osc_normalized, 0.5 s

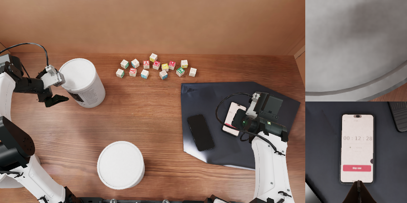R 323 -382 148, 43 -19 -88, -41 -91 0, 0. L 439 344 153, 32 -52 -79, -90 -42 -9, 96. Camera 75 -44 856, 41 2 -91, 3 -100 -1

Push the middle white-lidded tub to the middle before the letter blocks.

[0.000, 0.000, 0.000, 0.000, 0.000, 0.000, 1.00, 0.106, -0.382, -0.001, 0.008, -0.021, -0.246, -0.99]
